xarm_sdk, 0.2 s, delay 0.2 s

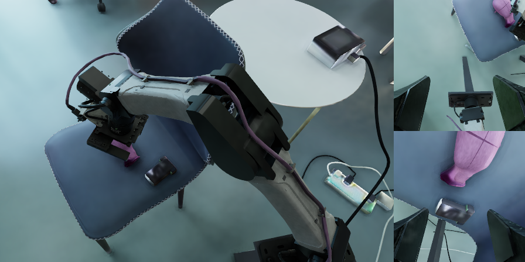R 341 79 560, 11 26 -96, 88 -47 -2, 82. L 280 332 899, 45 -1 -89, 0 -100 1, 87. Camera 31 -6 1162, 47 -16 -87, -19 -98 8
right.set_servo_cartesian([341.4, 78.7, 559.8, -178.5, -16.5, 61.2])
right.set_gripper_position(806)
left.set_servo_cartesian([280.4, 332.3, 898.8, 179.6, -26.9, 0.0])
left.set_gripper_position(850)

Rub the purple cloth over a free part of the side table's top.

right.set_servo_cartesian([375.3, 110.1, 554.5, -172.5, -21.3, 36.8])
right.set_gripper_position(850)
left.set_servo_cartesian([280.4, 332.2, 898.8, 179.5, -26.9, 0.0])
